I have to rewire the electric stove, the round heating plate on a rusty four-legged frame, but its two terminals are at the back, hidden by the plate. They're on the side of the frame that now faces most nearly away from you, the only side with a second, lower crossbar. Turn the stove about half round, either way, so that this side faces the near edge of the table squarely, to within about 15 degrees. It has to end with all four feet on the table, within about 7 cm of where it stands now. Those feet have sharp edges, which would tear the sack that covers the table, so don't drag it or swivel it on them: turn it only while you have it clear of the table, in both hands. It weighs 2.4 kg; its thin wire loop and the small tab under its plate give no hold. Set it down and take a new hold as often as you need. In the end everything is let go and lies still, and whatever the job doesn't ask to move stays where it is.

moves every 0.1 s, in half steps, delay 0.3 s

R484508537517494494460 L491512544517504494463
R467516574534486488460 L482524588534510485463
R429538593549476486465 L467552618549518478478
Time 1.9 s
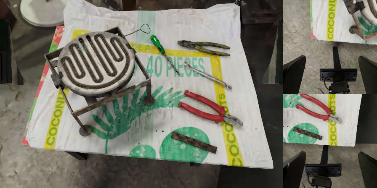C562 R572580303501586550600500499087 L434584303500589546600499500087

R408538598563474486488 L455562632560526475500
R393536591575476492493 L458568629569536478500
R390528591581482497500 L465560628576544482500
R391524587585488504500 L478556618579548487500
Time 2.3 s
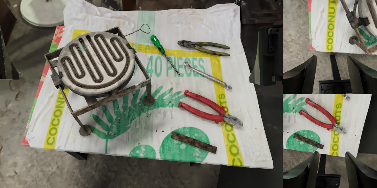C562 R561593311496582557599495514037 L428596313509584554599489500050

R390518582586490511500 L485554608578552492500
R395510571585494518500 L494554595576554499500
R398498562584496526500 L499550585576554504500
R405486550580498533500 L508546572577554510500
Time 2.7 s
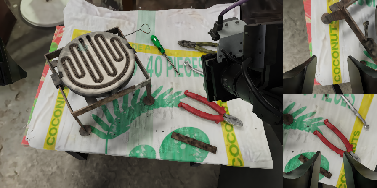C562 R542611317486565575595487528037 L422614326527565571596480481050

R409480537576498537500 L511542563577554513500
R416484527567498540500 L515542554574552516500
R421496515557498539500 L516544544572550520500
R435498510546500536500 L520540531565544519500
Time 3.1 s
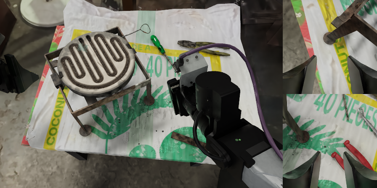C562 R526624319475542587593486533037 L422629335544544579589487457050

R444496507539500535500 L520538519557538519500
R462500505527502526500 L519530510543530513500
R473514499513502518500 L518530501530524509500
R486494503510504515500 L514514497520518505500
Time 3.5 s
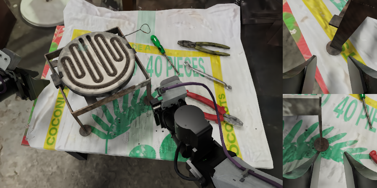C562 R515636317467528590592489537037 L425641340556527578580504440050

R492480506512504514500 L511504494514514503500
R496474507510506513500 L510496496511512500500
R497480506507504510500 L508498494508510500500
R497486503506504508500 L508502494506508500500
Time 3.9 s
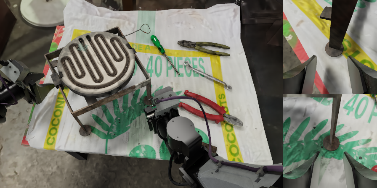C562 R512640316465525591592491538037 L426645340561522576576513436050

R497486503504504507500 L507502493504508499500
R499490501504504507500 L507504493503506497500
R500494503 L504504493
L503502494
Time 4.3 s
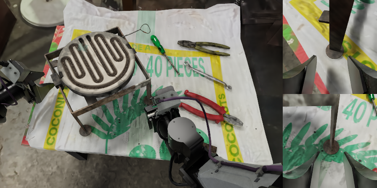C562 R512638317466521591593493537037 L426645341562520575574516435050

hold
hold
hold
hold
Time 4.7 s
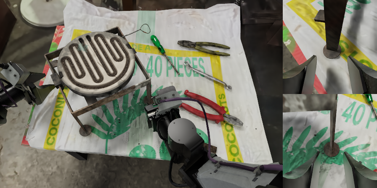C562 R512637317467519592593494535037 L427645340564519574573516433050

R495504511 L504496513501498501500
R489504523500496500500 L509492522504496504500
R482506541 L519496532503496503500
R474496558 L526504539
R473488568506496503500 L532512542496494499500
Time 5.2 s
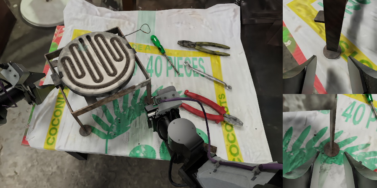C562 R512640317467522592593494535037 L427644340564518575573518434050

R474488564506496503500 L526512545494494500500
R475488554506496503500 L516508541494492500500
R481492546504496501500 L511502541496492499500
R488490533503496500500 L503496534497492500500
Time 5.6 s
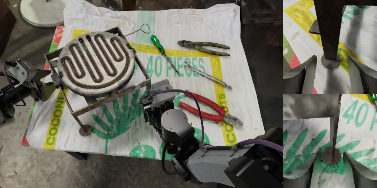C562 R509642325468522592594494534037 L433646343566518573571517432050

R492486523506496500500 L496492530499492501500
R493486516504494499500 L495490526500492503500
R495488514503494500500 L493490524501492501500
R495488514503494500500 L493490524501492501500
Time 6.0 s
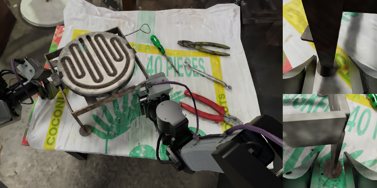C562 R507642329468521592594495534037 L435648345566519573571515432050

R495488514 L495490523501494501500
R495490511 L496492518
R496496507 L496494513
L497500506
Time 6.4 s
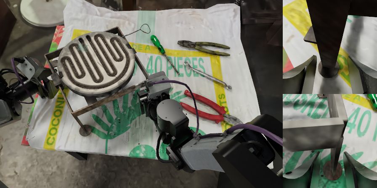C562 R507641330467520592594495535037 L434647347565519574572515433050

hold
R501504499
R501504499
R501504499
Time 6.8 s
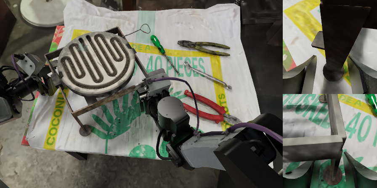C562 R506640331465519592593495536037 L434647348563519575574516434050

R501504499
R501504499
R501504499
R501504499
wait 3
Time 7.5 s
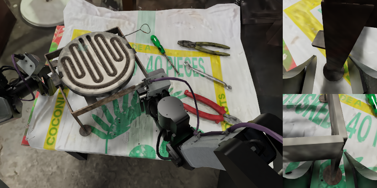C562 R506640331465520592593494537037 L434647348563519575574516434050

hold
R500500500500502500463 L501500499500500500460
R500500500500502500463 L501498499500500500460
R500500500500500500482 L500500500500500500466
R499500499500500500495 L496498501499498501478
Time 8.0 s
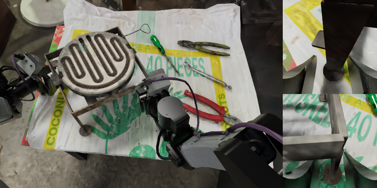C562 R506640331465520592593494537019 L434647348563519575574516434034

R499500499500500500495 L496498501500498503478
R499500499500500500495 L496498501499498501478
R495460511513502510495 L496474510510500504490
R488420521527502518495 L495450517520502508490
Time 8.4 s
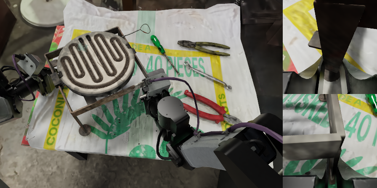C562 R506640331465520592593494537006 L434647348564519574573515433023

R483374529539502526495 L495424523530506512490
R482330536553502535495 L495398528540508516490
R481292537559504540495 L496368530544510518490
R481252537566504544495 L498340531550512520490
R479226533566502544495 L496312530550512520490
R482200530566502544495 L498284528553512520490
R482178533573494545495 L493258527561504523490
R481164540581486545495 L489244526570498529490
R480174553587470540495 L485250516575484528490
R487184562590460534496 L484266499575474526490
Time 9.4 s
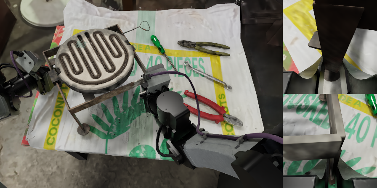C562 R506634331465523591593494537006 L434642348563521575574514434023

R491212572588448524496 L488288478574460521490
R490232579587442517496 L488294469575450520490
R482252588585436513496 L488294463577442516490
R475266592582432510496 L485290463579438513490
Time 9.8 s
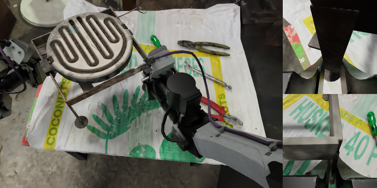C562 R505625337450520584585495552005 L432630346550519584583518447023

R470278588579432510496 L491286461581436509490
R467288583576432507496 L496282458582434504490
R462296574572432509496 L504284456582432499490
R459306566568432507496 L505288455583430492490
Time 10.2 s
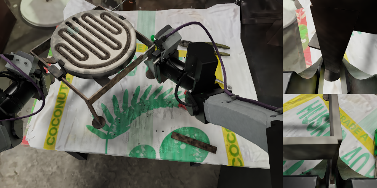C562 R506625349427522565566497575005 L433630335523521595595517474023

R456316552561432509496 L511304455578432486490
R453332538552432509496 L513322452570432479490
R451344522544432512496 L519350449563432475490
R448354511538432512496 L525376449553434471490
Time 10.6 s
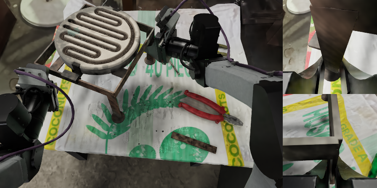C562 R503623360411520542542496591005 L438628325492519598598519504023

R449356501537436514496 L528392457549442470490
R452354492537440516496 L528404466545450468490
R457350487543450519496 L522408480545460468490
R463344486550456520495 L520410494546468467490
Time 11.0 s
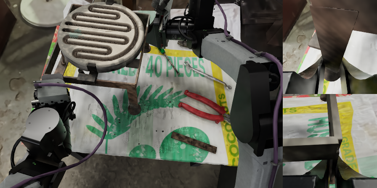C562 R499621367403519518518495598006 L446626316467517593593519530023

R474346489556464523495 L519414510548476465490
R479350493560468524495 L519418521550482465490
R483366492558472526495 L519430527550486465490
R483376495558474526495 L517436531553488465490
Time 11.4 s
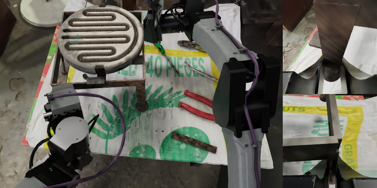C562 R494622369402519505504495600006 L449628310455516588589517542023

R483382495557474527495 L516444529555490467490
R482394493553474526495 L515452525552492469490
R481400490550474526495 L512456520549494470490
R481398490548474525495 L510456518546494472490
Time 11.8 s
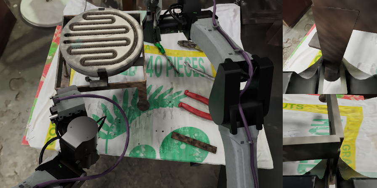C562 R494625371402519506504492600006 L450633311453516587588516545023

R483396492546474525495 L510454518543494472490
R483394495546476525495 L510454518541494475490
R483408495540478522495 L509462514535496478490
R486422495534482519495 L507472510529498484490
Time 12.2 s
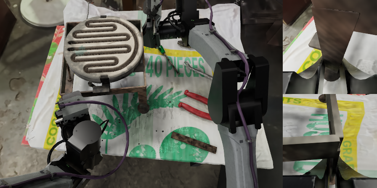C562 R494632371402519505504492600006 L450640311453517586588516545023

R487444496524486515495 L506480506521500487490
R490464496514490511495 L504486499513502493490
R493482499507494507495 L503490494506504497490
R497514497497500500495 L500502489497504503490
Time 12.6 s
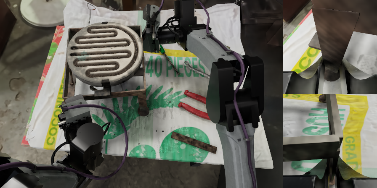C562 R494639370402520505504495600006 L450646311453519586588517544023

R497512497499500501535 L501502490497504503537
R497510497499500501535 L501502490499504501537
R497510497499498501527 L498500490500504503531
R497514492494498500500 L496500490
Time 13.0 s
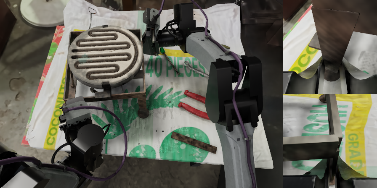C562 R494640370402519505504495600013 L450646310454520586588517544028

R498514490493498502500 L496502490
R498514490493498502500 L494504489
R498514490493498502500 L496504490
R498514490493498502500 L497502494
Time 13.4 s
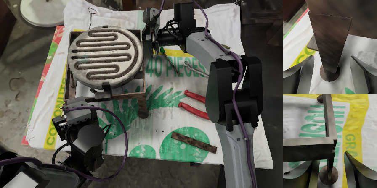C562 R494639371402519505504493600040 L450646310454519587589516543059

R498512490493498502500
R497512492494498500500
R497508494
R497502494
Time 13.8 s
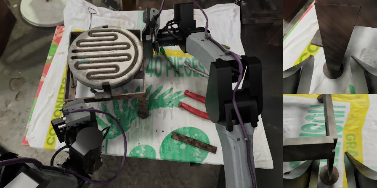C562 R494640370402519505504494600040 L450646309454519587589518542059

R497498494
R497494494
R499494496
R499496496
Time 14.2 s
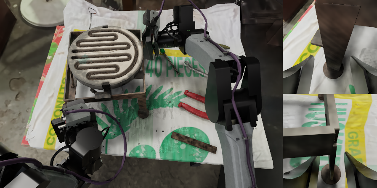C562 R494642370402520505504495600040 L450646309455519587589518542059

R497496497
R499494499
R497494500
R499494501
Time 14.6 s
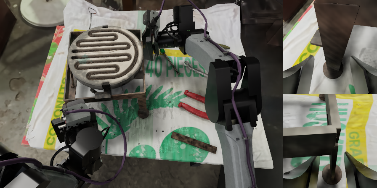C562 R494642370402520504504496600040 L450646309455519587589518542059

R499494501
R500494503
R500494503
R514492497500500500500 L500508477492498506500
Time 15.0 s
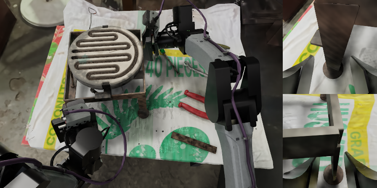C562 R494642369402520504503497600040 L450646309455519587589518542059

R528492494497500500500 L499514452483498512500
R551482499503502500500 L499512438480498512500
R567470509510506501500 L488510432480494509500
R585456521520516503500 L476510435480494506500
R595442525525522502500 L468512438480494503500
R592426520528528502500 L462512441477496500500
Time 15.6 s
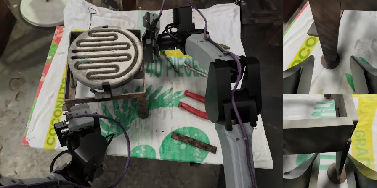C562 R496643368402520502502499600040 L454645304460522589591519536059

R585404524534532502500 L462514444476498499500
R582400513530540501511 L467514445473504493500
R588406507527548498511 L467520445469508489500
R589418491521554498507 L465508455473512476500
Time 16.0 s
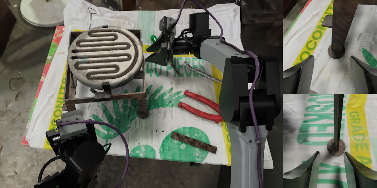C562 R510643366403519513512497599040 L452640298462525589592514536059

R589424483518556498500 L468494467478518468500
R582428473516558498500 L472470489491522463500
R576430470516560498500 L480448509501528465500
R566434464517562500500 L483436526511534472500
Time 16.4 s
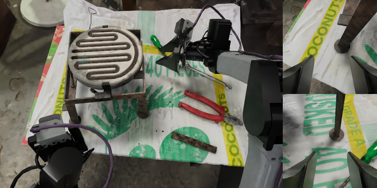C562 R520638359407519531531495595050 L446636293468532589594499534059

R562438459518562498500 L488426538522538474500
R554442455518564501500 L484414551529544475500
R547444454518566501500 L480396567539546477500
R535448450518566501500 L472394581541550472500
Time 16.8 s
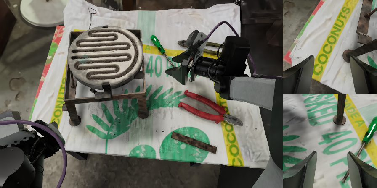C562 R527636346417522551551496586050 L434630295473533591592481534059

R523452447520566503500 L468394591542552471500
R510458446518566504500 L469404595538552461500
R509462448518566504500 L469412595533550457500
R508462455517566505500 L479424591526548453500
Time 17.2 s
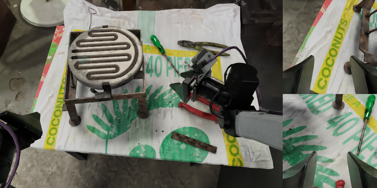C562 R529636332432525569570496571050 L424626303488530595589461523059

R511460463517564505500 L484432588520546450500
R511458472518562507500 L497444586512544447500
R512460476518562507500 L506458583503544445500
R510462479519562510500 L521468582496542446500
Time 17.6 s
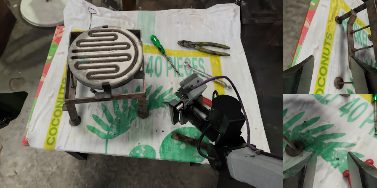C562 R523639318446528580582494557050 L418621317514523596578437504059

R510460481520562511500 L532478582492542445500
R508460486520562514500 L555486581485544444500
R507458490521564515500 L563492578479542444500
R499464496520564517500 L573494574475542445500
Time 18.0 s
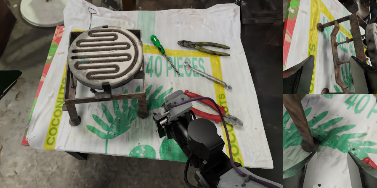C562 R516640309460529587589489545050 L417618331536518592559420493059

R490466502520566517500 L582498571471540447500
R480456514524564521500 L583504558467538451500
R479454519526562522500 L581508548465534455500
R486458520523552522500 L567508534467528462500
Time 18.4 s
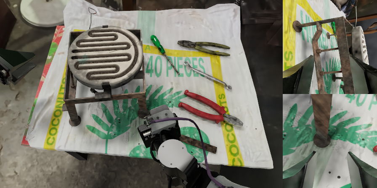C562 R510641304475527593594484530050 L427618344558514581537408490059

R490460519520544522500 L554508527470522468500
R506462517517536522500 L531508514476514476500
R514466514514528520500 L516508507481510482500
R521472510512524517500 L504508501486506486500
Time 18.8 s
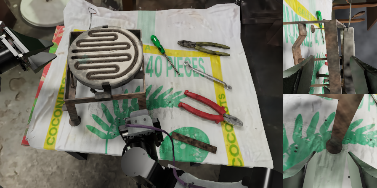C562 R502640305489521597598484514050 L439618352571512570522403495059

R519474510510520515500 L503510503487506487500
R516474510510518515500 L503510503489506492500
R514476508510516515500 L501510504490506493500
R511476508509514514500 L501508501491504494500
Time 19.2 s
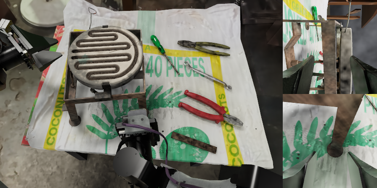C562 R502639305494519598599486509050 L441618352572512568517402499059

R510480507509512511500 L503508497491502494500
R507486504504508507500 L503506497496502496500
R503492503503504503500 L501504499
hold
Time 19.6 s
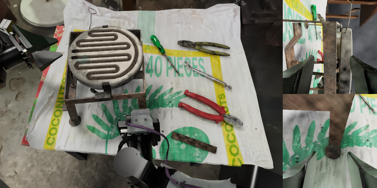C562 R503637306498516599600491503050 L441619353574512566515401501059

hold
hold
hold
R497500511500498500500 L507500510503498503500
